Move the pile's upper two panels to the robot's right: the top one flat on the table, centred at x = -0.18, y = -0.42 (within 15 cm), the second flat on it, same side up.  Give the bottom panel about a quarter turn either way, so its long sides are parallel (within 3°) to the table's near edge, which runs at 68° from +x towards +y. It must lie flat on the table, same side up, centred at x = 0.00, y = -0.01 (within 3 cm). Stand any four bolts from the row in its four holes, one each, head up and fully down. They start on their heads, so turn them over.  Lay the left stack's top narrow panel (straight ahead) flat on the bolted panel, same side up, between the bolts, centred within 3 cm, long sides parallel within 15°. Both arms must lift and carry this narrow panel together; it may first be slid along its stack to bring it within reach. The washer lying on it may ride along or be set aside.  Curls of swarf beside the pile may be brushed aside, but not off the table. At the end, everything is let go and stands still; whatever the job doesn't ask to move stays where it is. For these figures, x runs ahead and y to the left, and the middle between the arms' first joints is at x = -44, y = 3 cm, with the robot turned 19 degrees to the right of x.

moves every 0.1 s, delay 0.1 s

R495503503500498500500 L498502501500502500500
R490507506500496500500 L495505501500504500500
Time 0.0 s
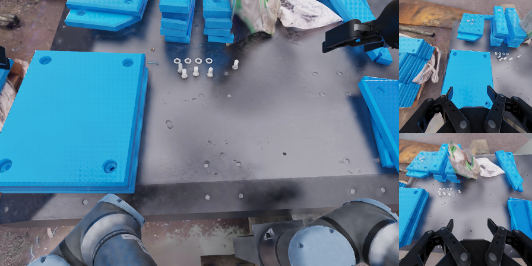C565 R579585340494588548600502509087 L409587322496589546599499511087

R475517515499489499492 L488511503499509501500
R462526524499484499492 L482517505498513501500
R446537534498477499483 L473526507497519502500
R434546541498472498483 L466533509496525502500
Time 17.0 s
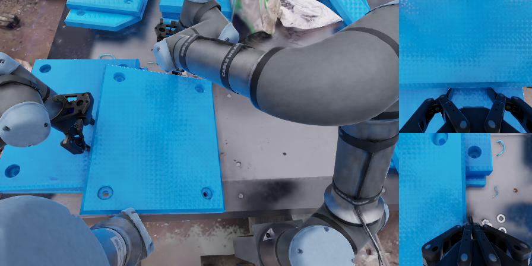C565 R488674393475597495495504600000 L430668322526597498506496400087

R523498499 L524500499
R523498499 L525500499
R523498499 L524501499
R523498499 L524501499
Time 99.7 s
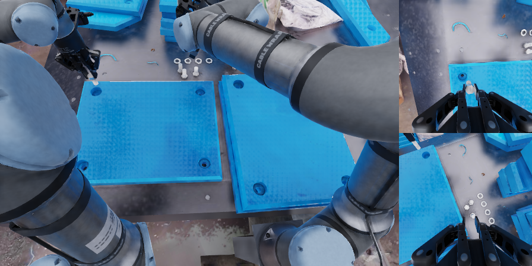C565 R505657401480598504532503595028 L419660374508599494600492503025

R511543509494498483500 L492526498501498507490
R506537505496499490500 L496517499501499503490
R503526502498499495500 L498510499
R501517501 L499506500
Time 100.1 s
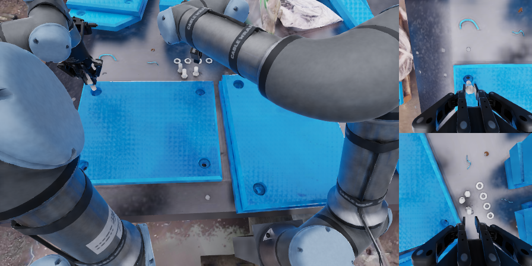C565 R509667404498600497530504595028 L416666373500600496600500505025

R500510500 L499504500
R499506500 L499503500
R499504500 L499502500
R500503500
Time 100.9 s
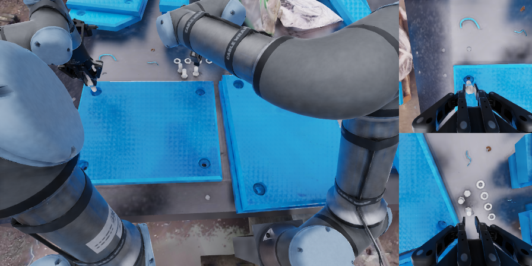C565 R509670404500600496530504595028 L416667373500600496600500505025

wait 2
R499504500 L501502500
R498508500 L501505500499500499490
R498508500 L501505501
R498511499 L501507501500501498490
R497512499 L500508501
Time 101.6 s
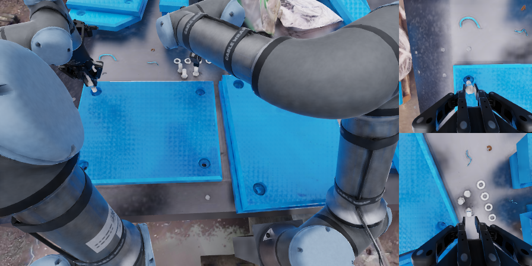C565 R508672404500600496529504596028 L416668373501600496600500505025

R497514499 L500509501500501498490
R497515499 L500510501
R498516499 L500512500
R499515499 L500511500
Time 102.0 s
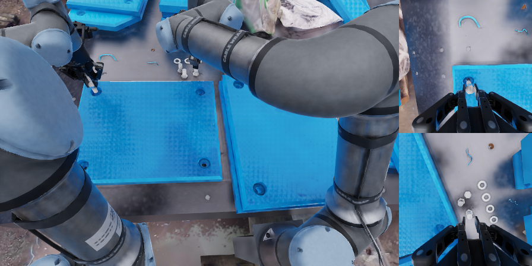C565 R508675404500600496529504596028 L416670374502600496600498505025

R499516499 L500512500
R500516499 L500512499
R500513499 L500510499
R500512499 L500511499
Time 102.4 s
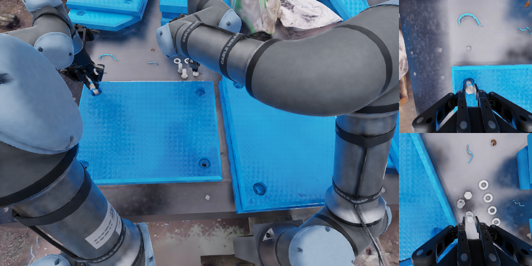C565 R508679404500600496529504596028 L416673374502600496600498505025

R500512500 L501512499
R500509500500500500492 L501512499
R500506500500500500492 L501513499
R500503500500500500472 L501510500
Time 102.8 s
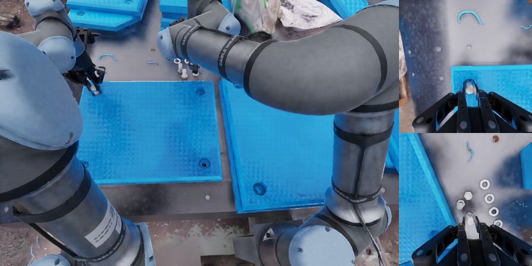C565 R508681404500600496529504596028 L416675373502600496600498505025

R500500500500500500472 L500507500
R500499500500500500477 L500504500
R500498500500500500480 L500502500
R500498500500500500485
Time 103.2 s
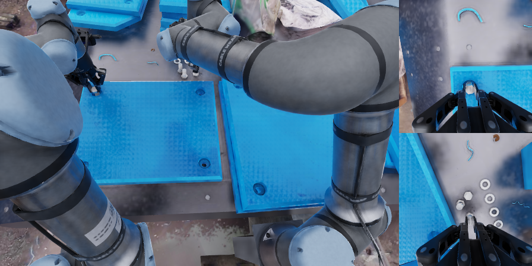C565 R508682404500600496529504596016 L416677373502600496600498505025

R500498500500500500485
R500498500500500500484
R500498500
R500498500
R500498500
R500498500
R500498500
R499498501
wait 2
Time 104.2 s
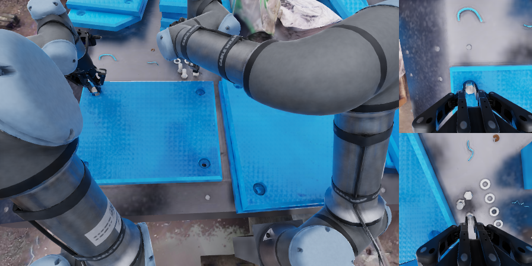C565 R508681404500600496529504596016 L416677373502600496600498505025

hold
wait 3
R500494500 L500500500500500499514
R501487500 L500500500500500499513
R501467500 L500500500500500499513
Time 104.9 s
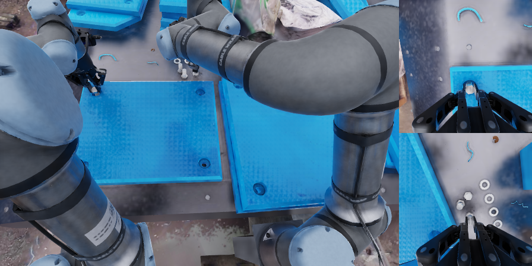C565 R507681404500600496529504596016 L416677373503600496600498505025

R500449501 L500499500500500500513
R497436499502501504490 L500491501500500500513
R494427497503501508490 L500484501
R486434490507502518490 L500463502
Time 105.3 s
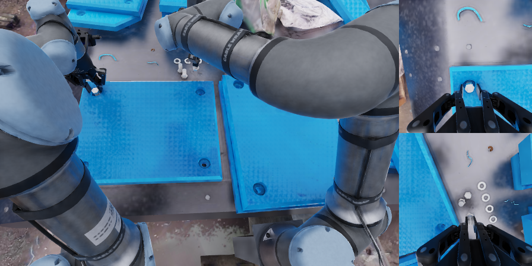C565 R507670404499600496529504596016 L416677373503600495600497505038

R480442483510503527490 L500445502500500502500
R473451475513503537490 L506436504499501496500
R468457470516504544490 L512432505498502490500
R464459466518504548490 L524439507496505477500
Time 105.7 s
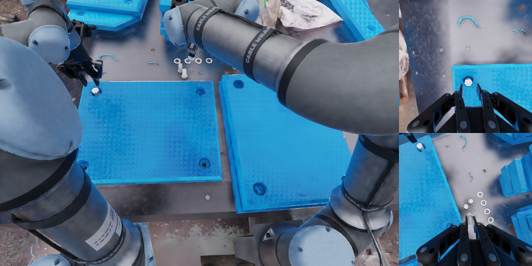C565 R502656401479598504531503595016 L417666374504600495600496504038

R463459463519504551490 L533446508494506466500
R462458461519504552490 L542452510493508456500
R463458460519503553490 L547457511492509449500
R464457459519503553490 L550459512491509446500
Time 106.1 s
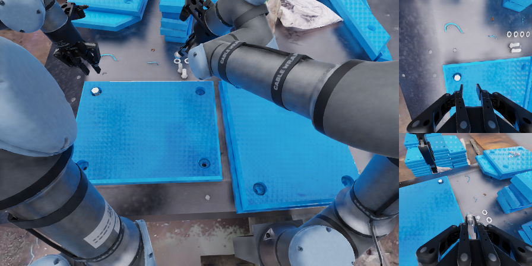C565 R492647393442579520534501594016 L424653375528595489596472500038

R465457458519503554490 L550459513491509444500
R467461459518503551490 L550458514490509443500
R468463459518503550490 L550458514490509443500
R471467461516503545490 L549458515490508443500
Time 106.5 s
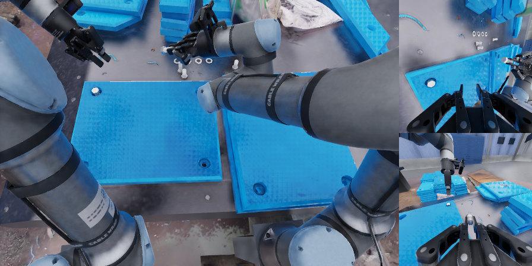C565 R484637386417546532537501593016 L436644378567571478573431497038

R475471464514502540490 L548459515490508443500
R481478470511501532490 L545462514491507447500
R487484477508501524490 L543465513492507451500
R493491485505500515490 L544471507493506460500
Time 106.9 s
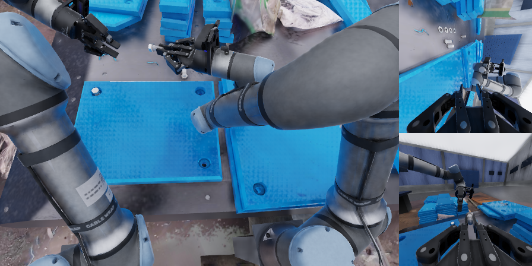C565 R477629378408513537538502593016 L448634381589531467533406499038

R496496491503500509490 L545477501494504468500
R498499495501500505490 L540484497496503479500
R499500498 L534491494498502487500
L523495495499501493500
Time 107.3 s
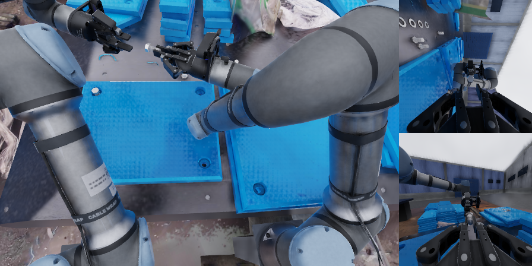C565 R476627376407502538538503593016 L458628382593503463505400503038

L514498497499501497500
L508500498
L505500498
L503501499
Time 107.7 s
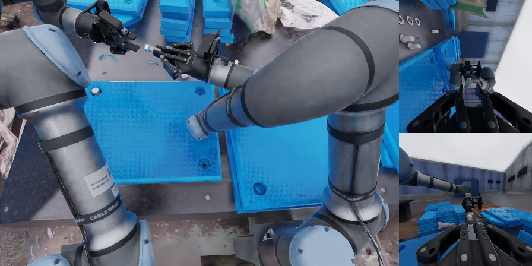C565 R476627375407501538538504593016 L462627381593499462501400504038

L502501499
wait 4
L505500498
L510500496
L519500493
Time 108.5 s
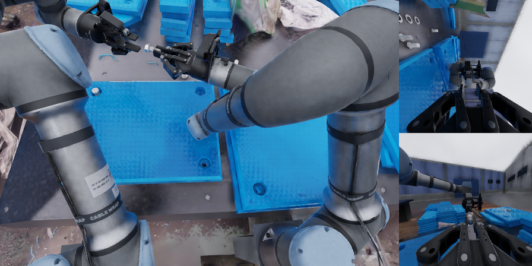C565 R476628375407502538538504593016 L463627381592498462500400505038

L527499490
L527498490
L524498490
L517498493501499500492
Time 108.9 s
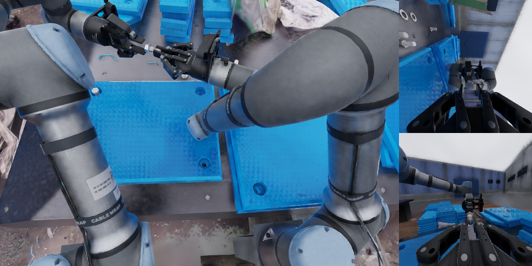C565 R476628375407502538538504593016 L469628379592498462500400505038

L510498496501499500492
L506498498501499500462
L503498499501500500462
L501498499501500500467
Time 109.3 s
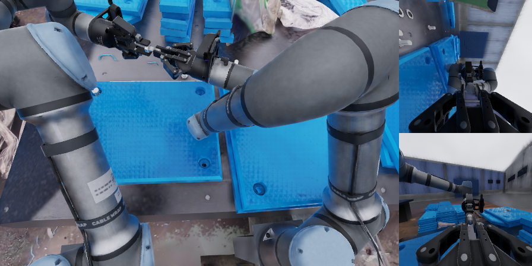C565 R476628375407502538538504593016 L472628377593498462500400505032

L501498500501500500470
L500498500501500500474
L500499500501500500474
L500499500501500500474
hold
R500501500500500500514
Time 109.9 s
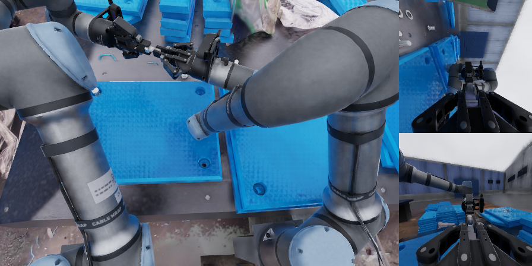C565 R476627375407502538538504593016 L472627377593499462500400504026

R500501500500500500513
R500501500500500500513
R500501500500500500513
R500501500500500500511
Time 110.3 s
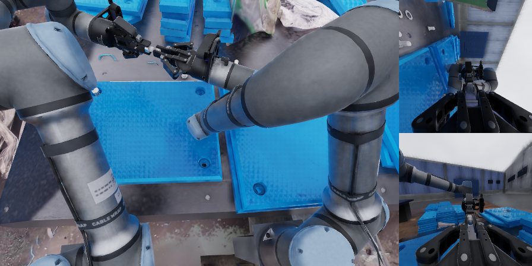C565 R476627375407501538538504593023 L472627377593499462500400504026

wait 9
R506500497 L493500503
R513500494 L486500506
R525501490500500498500 L474505498501499506490
R535500487499500497500 L464509489502498512490
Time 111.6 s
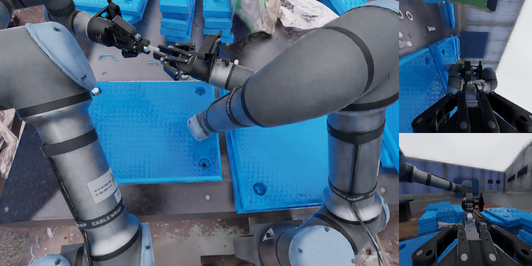C565 R477628375407502538538504593028 L471627378593499462500400504026

R534505494496500490500 L456518465504496525490
R530511501494500484500 L451523443506494536490
R523520513489499473500 L447529424508492546490
R519528521485499464500 L445533412509490552490
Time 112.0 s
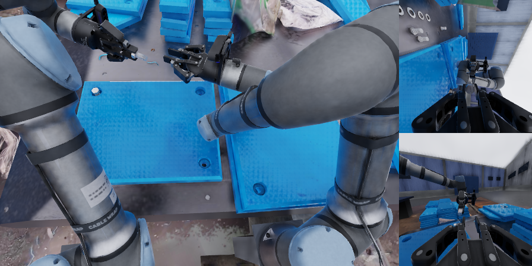C565 R485629374408509538538503592028 L461630371592516465518402501026

R516534528482498456500 L443536405510489556490
R516538531480498451500 L441537402510488558490
R517539533479497448500 L440538401511488559490
R518541535477497445500 L439537401511488559490
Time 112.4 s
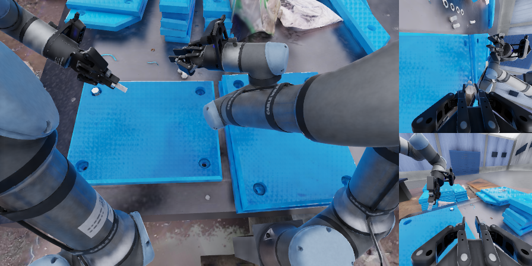C565 R488637380416542534539504592028 L448638348578558474559419497026

R519542535476497443500 L438537401511488559490
R520542536475496440500 L438536400511488559490
R521541536474496439500 L441537406510489556490
R522540536474496439500 L445538412509490552490
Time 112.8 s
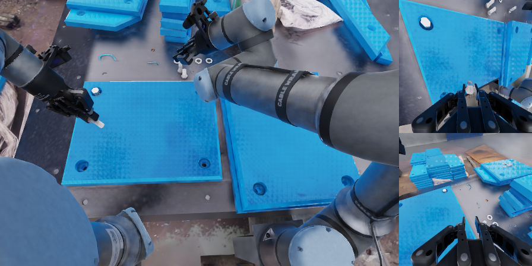C565 R491647389439576523539504592028 L433647324542590486590457498026

R521543532476496442500 L456542430507492541490
R520545529478496447500 L467545447506494531490
R516548521483497458500 L479541466504496520490
R512549514488497470500 L488536479502498512490
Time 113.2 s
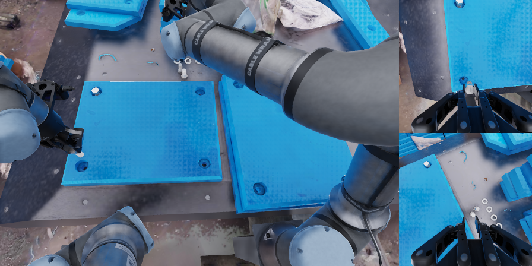C565 R495657397479598505539504592028 L422656306507600494600493503026

R507543508493498482500 L494525489501499506490
R504536504496499490500 L497516494
R502524502498500495500 L499509497
R501515501499500497500 L500505498
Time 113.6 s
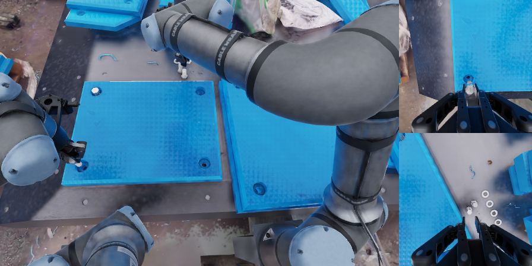C565 R497668400498600497538503593028 L420663302500600496600500505026

R500508500 L500503499
R500504500
hold
hold
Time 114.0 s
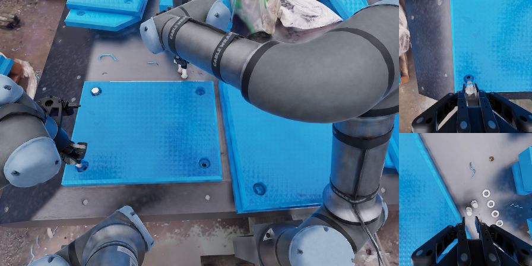C565 R497670400500600496538503592028 L420664302500600496600500505026

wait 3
R499504500 L500501501
R498507501 L500504501500500501490
R497511501 L500505502
R497513501 L500507502500499502490
R497515500 L500508502
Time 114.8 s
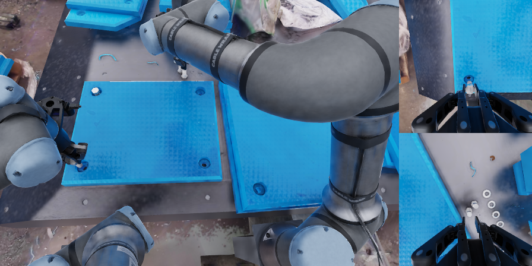C565 R497672400501600496538503593028 L419665302499600496600501504026

R497516500 L500509501501499502490
R498516500 L500508501
R498516500 L500509501501500502490
R499516499 L500510501
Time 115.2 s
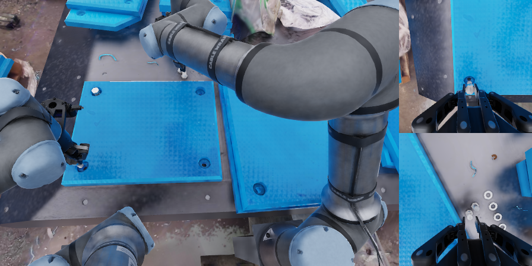C565 R496675400501600496538503593028 L419667303498600496600502505026

R500516499 L501510501
R500516499 L501511501
R500517499 L501512500
R500513499 L500510500
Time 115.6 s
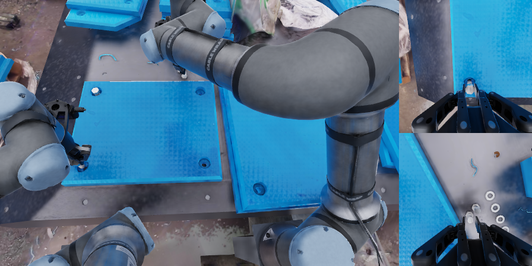C565 R496679400501600496538503593028 L419669303497600496600503505026

R500509499499500500491 L500510500
R501505499499500500491 L500511500
R501502499499500500471 L500511500
R501500500500500500471 L500512499
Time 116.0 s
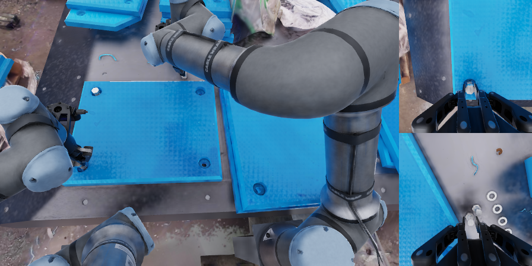C565 R496682400501600496538503593026 L419672303497600496600503505026

R500498500500500500477 L500509499
R500497501500500501480 L500506500
R500497501500500500485 L500504500
R500497501500500501485
